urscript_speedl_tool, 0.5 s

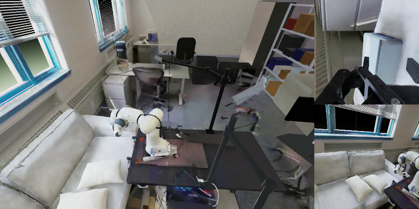R -530 1377 1470, -29 36 89, 13 93 -34, 59. Camera 1506, 0 59 81, 100 0 0

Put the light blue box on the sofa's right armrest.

speedl(in_tool([0.000, -0.120, -0.105, -0.01, -0.01, 0.00]), a=5)
rq_move(1)
